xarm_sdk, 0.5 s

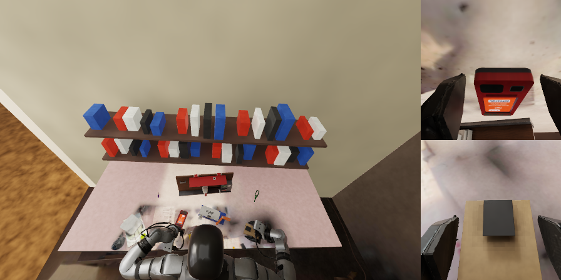R 206 -224 12, 29 76 -58, 93 -37 -2, 71. L 190 182 13, 41 -9 -91, 23 97 0, 66. Camera -69 12 1021, 70 1 -72, 4 -100 3
right.set_servo_cartesian([206.5, -224.2, 11.9, -178.2, -54.6, 66.9])
right.set_gripper_position(753)
left.set_servo_cartesian([190.2, 181.6, 12.5, 179.8, 24.9, 166.6])
left.set_gripper_position(703)

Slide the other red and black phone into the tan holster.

right.set_servo_cartesian([205.8, -223.5, 11.2, -178.2, -54.5, 66.7])
right.set_gripper_position(443)
left.set_servo_cartesian([189.6, 182.1, 12.4, 179.9, 25.2, 166.6])
left.set_gripper_position(375)
